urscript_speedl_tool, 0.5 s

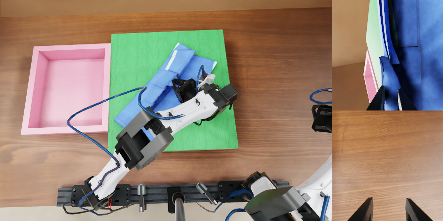R 444 673 219, 7 77 63, 99 0 -11, 33. L 22 766 349, -58 40 71, 28 91 -29, 11. Camera 885, -1 95 31, 100 1 0

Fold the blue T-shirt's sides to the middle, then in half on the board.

speedl(in_tool([0.000, 0.000, 0.000, 0.00, 0.00, 0.00]), a=5) # right
rq_move(166) # right
speedl(in_tool([-0.001, 0.000, -0.001, 0.00, 0.01, 0.01]), a=5) # left
rq_move(255) # left
